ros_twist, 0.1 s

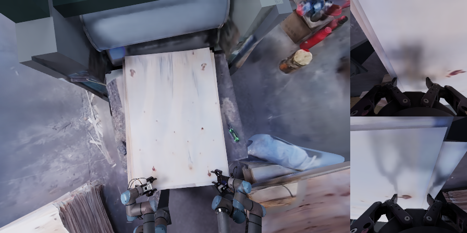R 305 -201 120, 13 63 -77, -99 14 -5, 88. L 349 296 116, -10 -63 -77, 97 -22 5, 88. Camera 778 36 1390, 10 -2 -99, -21 -98 0

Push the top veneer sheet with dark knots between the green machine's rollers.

right_twist: {linear: {x: 0.000, y: 0.001, z: -0.008}, angular: {x: 0.00, y: 0.00, z: 0.00}}
right_gripper: {position: 0.088}
left_twist: {linear: {x: 0.003, y: -0.001, z: -0.008}, angular: {x: 0.00, y: 0.00, z: 0.00}}
left_gripper: {position: 0.088}
